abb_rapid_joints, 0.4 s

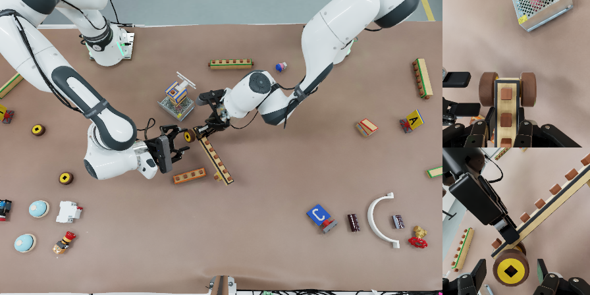R joints -10 46 37 -99 35 117 -77, 483 -117 120, -50 70 -52, 77 7 -64, 68. L joints -15 40 -36 -109 12 168 99, 469 -55 115, 10 -52 -85, -50 71 -49, 31. Camera 861 37 1038, -35 -2 -94, -1 100 -2
T_ROB_R: MoveAbsJ [-10.1,45.8,37.0,-98.8,35.3,116.6,-77.5], vmax, fine, tool0;
T_ROB_R: g_MoveTo 67.6;
T_ROB_L: MoveAbsJ [-15.1,39.9,-36.1,-109.0,11.9,168.3,98.6], vmax, fine, tool0;
T_ROB_L: g_MoveTo 31.2;

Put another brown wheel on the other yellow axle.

T_ROB_R: MoveAbsJ [-12.7,38.4,35.5,-101.4,31.7,114.1,-75.4], vmax, fine, tool0;
T_ROB_R: g_MoveTo 67.2;
T_ROB_L: MoveAbsJ [-19.3,39.2,-33.9,-101.5,12.6,153.1,95.1], vmax, fine, tool0;
T_ROB_L: g_MoveTo 0.4;
